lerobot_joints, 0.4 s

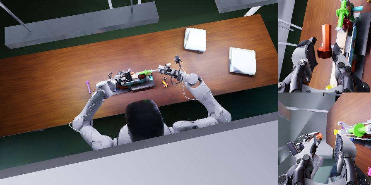R joints -62 -11 67 -110 67 3 29, 478 -217 320, 62 78 -12, 5 -19 -98, 36. L joints 34 -55 -54 -114 45 -34 -58, 474 23 313, 50 -69 -53, -83 -19 -53, 28. Camera 63 16 1425, 23 -4 -97, -20 -98 -1
{"right_j1.pos": -61.7, "right_j2.pos": -11.4, "right_j3.pos": 67.1, "right_j4.pos": -110.1, "right_j5.pos": 66.6, "right_j6.pos": 3.4, "right_j7.pos": 28.7, "right_grip.pos": 30, "left_j1.pos": 34.0, "left_j2.pos": -55.3, "left_j3.pos": -54.1, "left_j4.pos": -114.0, "left_j5.pos": 44.8, "left_j6.pos": -34.4, "left_j7.pos": -58.1, "left_grip.pos": 24}

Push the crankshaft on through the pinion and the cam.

{"right_j1.pos": -73.0, "right_j2.pos": 4.1, "right_j3.pos": 65.3, "right_j4.pos": -114.2, "right_j5.pos": 89.4, "right_j6.pos": 3.7, "right_j7.pos": 13.4, "right_grip.pos": 30, "left_j1.pos": 36.9, "left_j2.pos": -58.2, "left_j3.pos": -41.4, "left_j4.pos": -119.5, "left_j5.pos": 81.1, "left_j6.pos": -31.3, "left_j7.pos": -54.1, "left_grip.pos": 12}
